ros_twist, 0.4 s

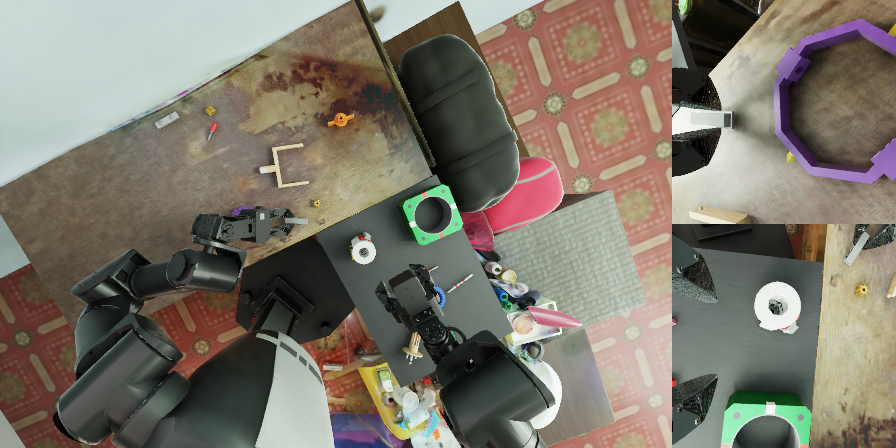R 367 -70 143, 11 25 -96, 95 -30 3, 71. L 273 219 19, 32 -37 -87, 77 64 1, 17. Camera 416 173 819, -8 -7 -99, 66 -75 0

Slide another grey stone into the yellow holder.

right_twist: {linear: {x: 0.000, y: 0.000, z: 0.000}, angular: {x: 0.00, y: 0.00, z: 0.00}}
right_gripper: {position: 0.071}
left_twist: {linear: {x: 0.002, y: 0.000, z: 0.002}, angular: {x: 0.01, y: -0.01, z: 0.00}}
left_gripper: {position: 0.000}
